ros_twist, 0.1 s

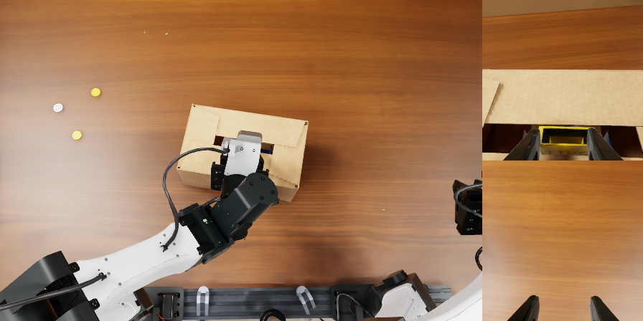R 199 -374 191, 77 2 -64, 2 -100 -1, 35. L 290 24 149, 89 -14 -44, -16 -99 -1, 33. Camera 29 37 896, 30 -1 -95, -1 -100 0

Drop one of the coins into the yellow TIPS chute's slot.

right_twist: {linear: {x: 0.000, y: 0.000, z: 0.000}, angular: {x: 0.00, y: 0.00, z: 0.00}}
right_gripper: {position: 0.036}
left_twist: {linear: {x: -0.021, y: -0.010, z: 0.194}, angular: {x: -0.24, y: -0.13, z: 0.02}}
left_gripper: {position: 0.032}
